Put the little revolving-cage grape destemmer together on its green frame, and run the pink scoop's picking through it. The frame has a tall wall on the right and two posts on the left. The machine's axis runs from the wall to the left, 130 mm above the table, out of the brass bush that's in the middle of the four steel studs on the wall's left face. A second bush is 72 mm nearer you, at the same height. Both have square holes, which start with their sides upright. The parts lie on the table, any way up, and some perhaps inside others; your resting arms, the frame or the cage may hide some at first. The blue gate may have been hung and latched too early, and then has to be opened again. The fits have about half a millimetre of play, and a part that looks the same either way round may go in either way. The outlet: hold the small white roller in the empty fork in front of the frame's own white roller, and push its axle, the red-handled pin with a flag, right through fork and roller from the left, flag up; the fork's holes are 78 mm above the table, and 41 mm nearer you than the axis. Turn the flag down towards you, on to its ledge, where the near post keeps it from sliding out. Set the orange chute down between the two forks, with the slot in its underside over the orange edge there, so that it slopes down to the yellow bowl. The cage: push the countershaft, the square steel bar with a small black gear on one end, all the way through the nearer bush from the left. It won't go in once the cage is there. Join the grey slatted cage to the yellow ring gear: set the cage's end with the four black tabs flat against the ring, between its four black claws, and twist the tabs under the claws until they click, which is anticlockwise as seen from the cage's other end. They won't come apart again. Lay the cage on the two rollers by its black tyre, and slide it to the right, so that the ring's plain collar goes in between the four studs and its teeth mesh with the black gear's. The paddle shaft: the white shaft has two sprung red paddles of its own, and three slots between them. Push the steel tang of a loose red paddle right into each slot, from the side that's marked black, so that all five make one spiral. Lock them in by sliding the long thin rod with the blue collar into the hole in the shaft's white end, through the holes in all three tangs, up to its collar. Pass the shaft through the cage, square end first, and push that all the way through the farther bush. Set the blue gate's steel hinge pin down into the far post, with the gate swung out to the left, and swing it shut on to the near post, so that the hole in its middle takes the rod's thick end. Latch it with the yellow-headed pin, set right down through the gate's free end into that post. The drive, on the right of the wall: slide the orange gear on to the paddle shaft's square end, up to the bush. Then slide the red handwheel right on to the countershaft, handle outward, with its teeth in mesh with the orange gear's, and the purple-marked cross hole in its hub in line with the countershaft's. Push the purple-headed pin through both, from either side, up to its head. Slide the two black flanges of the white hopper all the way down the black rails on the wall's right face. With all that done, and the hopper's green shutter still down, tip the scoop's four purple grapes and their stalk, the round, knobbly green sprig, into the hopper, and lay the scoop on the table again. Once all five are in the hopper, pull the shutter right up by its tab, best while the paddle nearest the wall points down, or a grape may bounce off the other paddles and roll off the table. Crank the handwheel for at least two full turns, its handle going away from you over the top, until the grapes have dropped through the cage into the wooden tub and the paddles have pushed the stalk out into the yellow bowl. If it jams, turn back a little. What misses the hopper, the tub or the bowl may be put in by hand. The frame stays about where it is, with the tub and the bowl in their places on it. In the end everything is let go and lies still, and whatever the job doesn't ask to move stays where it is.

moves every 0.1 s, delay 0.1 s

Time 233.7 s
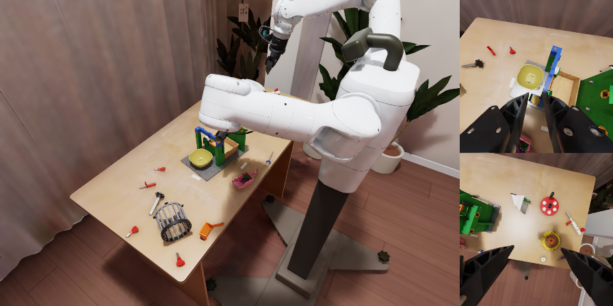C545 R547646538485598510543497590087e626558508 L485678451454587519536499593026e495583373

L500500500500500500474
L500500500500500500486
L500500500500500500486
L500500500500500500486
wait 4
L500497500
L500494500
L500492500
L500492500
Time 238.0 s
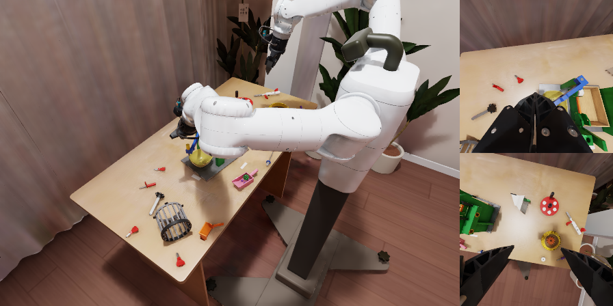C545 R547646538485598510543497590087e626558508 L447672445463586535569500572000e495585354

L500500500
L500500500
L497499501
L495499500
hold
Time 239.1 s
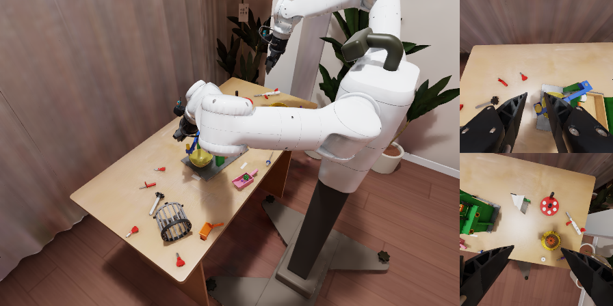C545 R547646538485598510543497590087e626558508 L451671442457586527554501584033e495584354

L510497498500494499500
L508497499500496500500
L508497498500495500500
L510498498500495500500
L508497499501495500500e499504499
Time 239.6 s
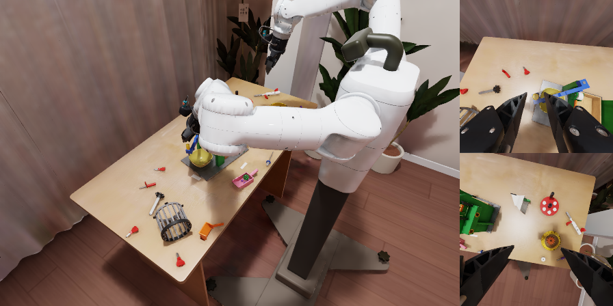C545 R547646538485598510543497590087e626558508 L457669440454587521542501591033e496584354

L508498499501496500500e499504499
L508499498500495500500
L508500498500496499500
L506499501
L502500500
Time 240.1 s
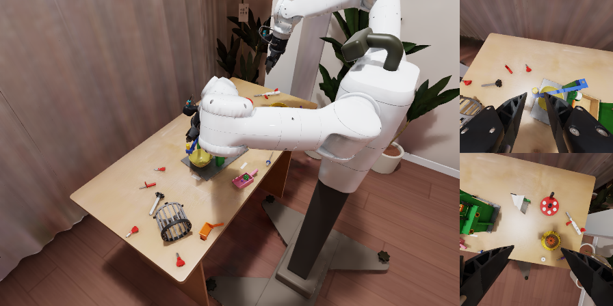C545 R547646538485598510543497590087e626558508 L460669440453586518537500593033e495584354

hold
hold
L497508501500499500492
L493514502500499500492
L494514501499500500495
L495512500
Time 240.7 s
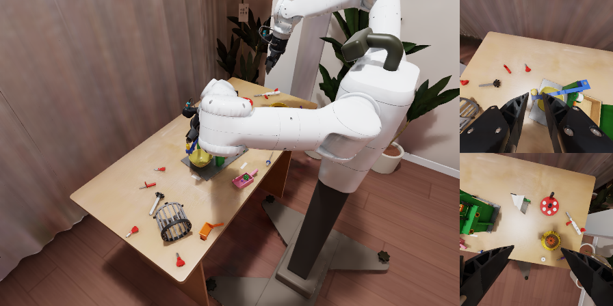C545 R547646538485598510543497590087e626558508 L458672440453586518536500593026e495585356

L495510502
L495509501
L497506500
L497506500
L497507501
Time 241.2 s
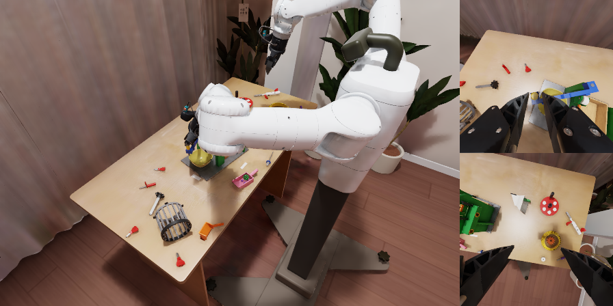C545 R547646538485598510543497590087e626558508 L456675441453587518536500593026e494587358

L497508501
L496508501
L497505500
L499503499
hold
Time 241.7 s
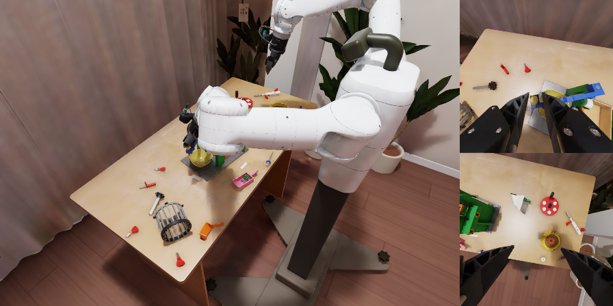C545 R547646538485598510543497590087e626558508 L455678441453587518536500593026e494588359

hold
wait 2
L500500500500500500474
L500500500500500500474
L500500500500500500486
L500500500500500500486
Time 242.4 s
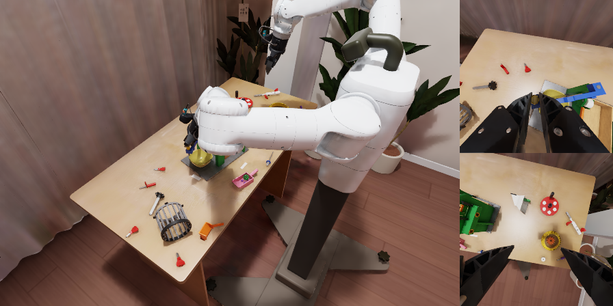C545 R547646538485598510543497590087e626558508 L455678441453587518536500593015e494588359

L500500500500500500486
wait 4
L486499505500504500490
L472499510500508500490
L479499508500505500490
L481499511500505500490
L475500516500508500490
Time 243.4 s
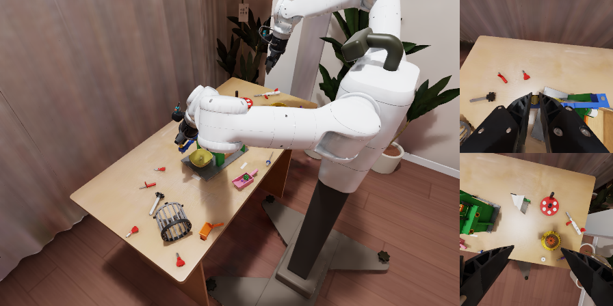C545 R547646538485598510543497590087e626558508 L447678444455587521544501590015e494589362

L481500512501504500490
L483500514500504500490e499509512
L479500522500508500490e499511519
L485499516501505500490
L487500517500505500490
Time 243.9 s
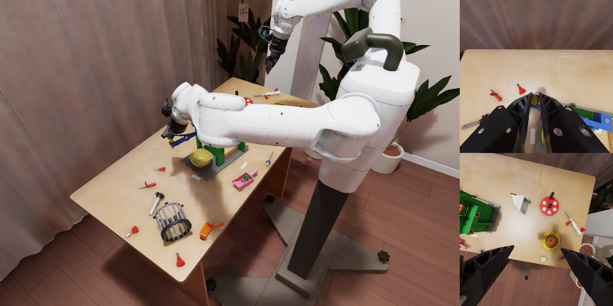C545 R547646538485598510543497590087e626558508 L436678453458586527554500584015e493591369

L485500525500507500490
L488499519500505500490
L492500516500504500490
L493500518500504500490
L494500517500504500490
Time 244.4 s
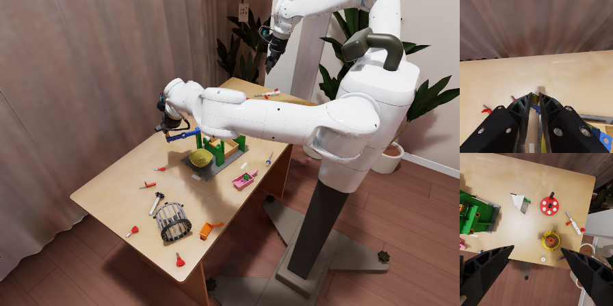C545 R547646538485598510543497590087e626558508 L431678462461587531562500578015e494594378

L496500514500504500490
L498500507
L498500506
L498501506500502499490
L499500507
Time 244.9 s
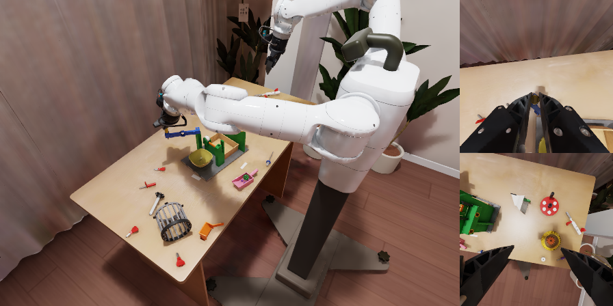C545 R547646538485598510543497590087e626558508 L429678468462586533566500575015e495595385

L499501506500501500490
L499501508500502500490
L499501507
L499500504
hold
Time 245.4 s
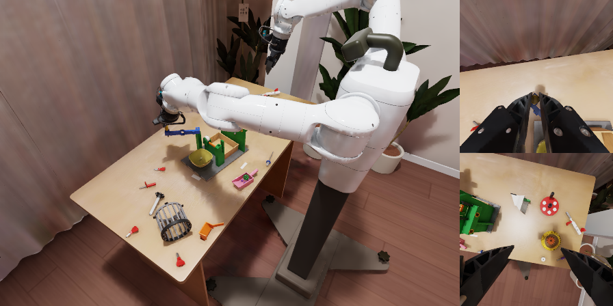C545 R547646538485598510543497590087e626558508 L429678472464587534568500573015e496597389

hold
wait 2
L500500499500501500540
L500500500500501500540
L504490495500500500540
L508480492500500500532
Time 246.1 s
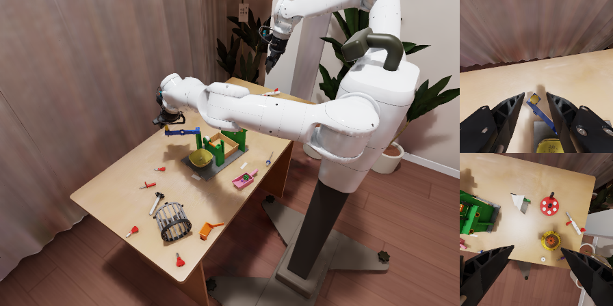C545 R547646538485598510543497590087e626558508 L429678471464587534569500573049e496596388

L511474488499502500519
L512474485497504500508
L507491478492508501500
L503508473488511501500
L501519469486511500500
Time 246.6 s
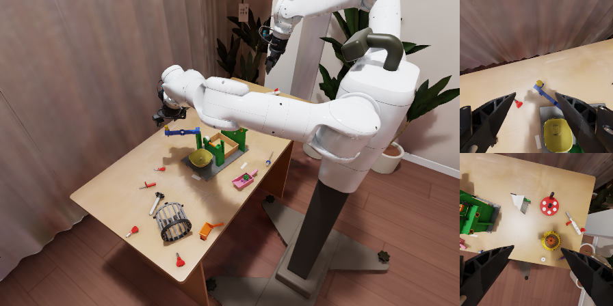C545 R547646538485598510543497590087e626558508 L433670462466589529574507567074e495589380

L500518470486511501500
L499517470486511501500
L500517470486512500500
L500518471486512500500e503491510
L499518470485511501500e504490512
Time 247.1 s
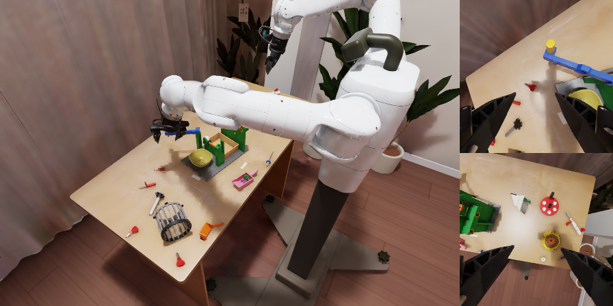C545 R547646538485598510543497590087e626558508 L434680447470595512587521545074e495588380

L497516468484512502500
L498517469485512501500
L499518470486512501500
L500518470486512501500
L502519469485512500500e504498514
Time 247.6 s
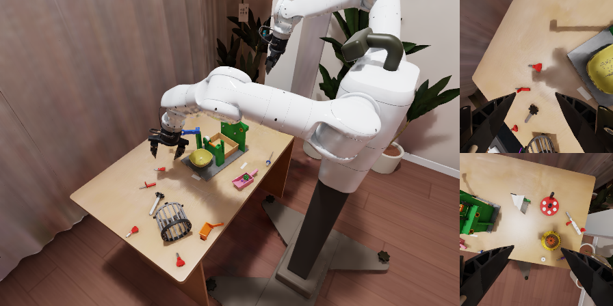C545 R547646538485598510543497590087e626558508 L432689431468595494593533518074e496586385

L502520469485512500500e505499516
L500510481490507501500
L501509483492506500500
L501511482491508500500
L502514480490507499500
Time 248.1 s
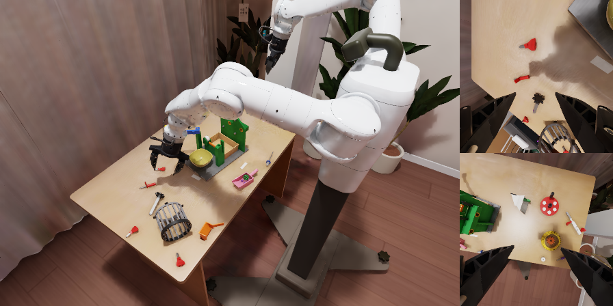C545 R547646538485598510543497590087e626558508 L432696420465592480594535496074e497586390

L503509489494504499500
L501506491496503500500
L500505490496504500500
L501507490495504500500e503500509
L502506492496503500500e504500510
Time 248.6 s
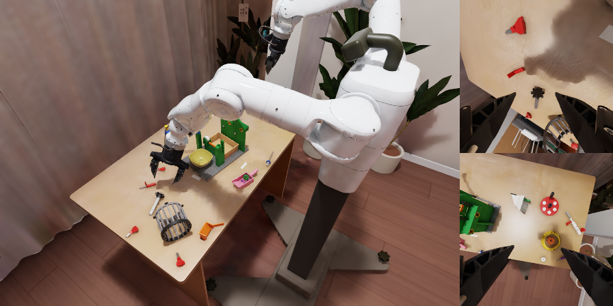C545 R547646538485598510543497590087e626558508 L432700414463589474593534486074e498588391

L501505492496503500500
L501504492496503499500
L502505493496503499500
L501504493497502500500
L501503496
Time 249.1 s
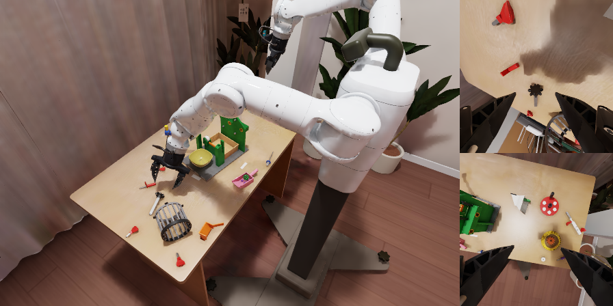C545 R547646538485598510543497590087e626558508 L432702410462587470592533479074e499588394

L501502498
hold
hold
hold
L498506498501500502475
L495511496502500504475
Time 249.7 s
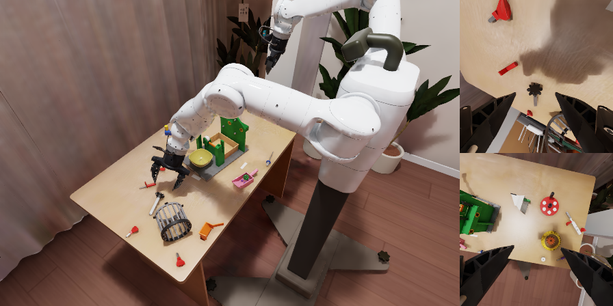C545 R547646538485598510543497590087e626558508 L432703410461587470592534478069e499589394

L497515494502499503486
L498515495
L497512497502499501500
L496508497
L498507497
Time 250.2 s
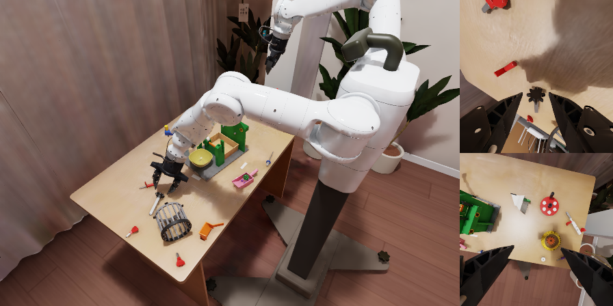C545 R547646538485598510543497590087e626558508 L429709407457586472590539480050e497594393

L498507498
L497507498
L497507498
L497505498
L499503499
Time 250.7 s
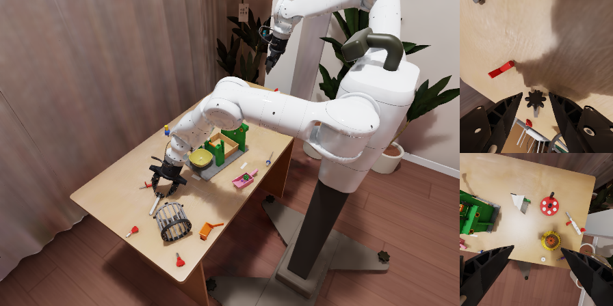C545 R547646538485598510543497590087e626558508 L428712407457586473590539480050e497597393

hold
hold
hold
L501500500500500500460
L500500500500500500460
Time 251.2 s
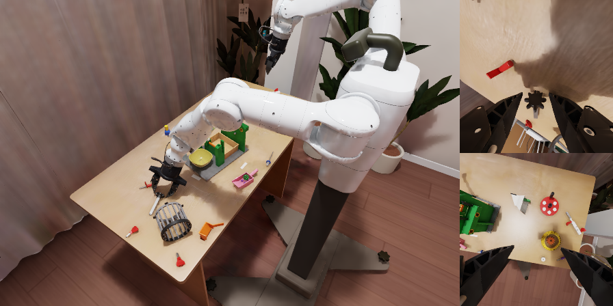C545 R547646538485598510543497590087e626558508 L428712406457586472590539480044e497597393

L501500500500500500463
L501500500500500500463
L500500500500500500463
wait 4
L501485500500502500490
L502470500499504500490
